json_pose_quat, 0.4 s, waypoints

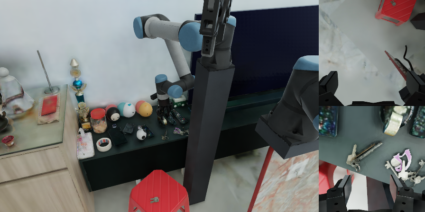R 193 -445 304, -10 7 -99, -91 -41 6, 48. L 334 249 1057, 1 1 -100, -66 -75 -1, 85. Camera 562 623 1212, -24 -77 -59, -96 29 0
{"right": {"position": [0.193, -0.445, 0.304], "rotation": [0.001, -0.836, 0.545, 0.060], "gripper": 0.048}, "left": {"position": [0.334, 0.249, 1.057], "rotation": [0.006, -0.935, 0.355, -0.001], "gripper": 0.085}}

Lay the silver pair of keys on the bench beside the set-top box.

{"right": {"position": [0.297, -0.374, 0.211], "rotation": [-0.010, -0.916, 0.398, 0.037]}}
